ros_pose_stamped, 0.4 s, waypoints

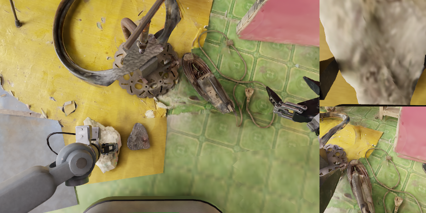R 415 -336 374, 77 21 -60, 26 -97 0, 101. L 230 201 34, 5 0 -100, 6 -100 0, 97. Camera 298 3 909, 10 -3 -99, 0 -100 3
right_pose: {position: {x: 0.4152, y: -0.3360, z: 0.3745}, orientation: {x: -0.887, y: -0.115, z: -0.444, w: 0.060}}
right_gripper: {position: 0.1014}
left_pose: {position: {x: 0.2298, y: 0.2006, z: 0.0344}, orientation: {x: 0.999, y: 0.032, z: 0.026, w: 0.001}}
left_gripper: {position: 0.0970}

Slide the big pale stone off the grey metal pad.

left_pose: {position: {x: 0.2241, y: 0.2086, z: 0.0293}, orientation: {x: 0.999, y: 0.031, z: 0.022, w: -0.003}}
left_gripper: {position: 0.0582}
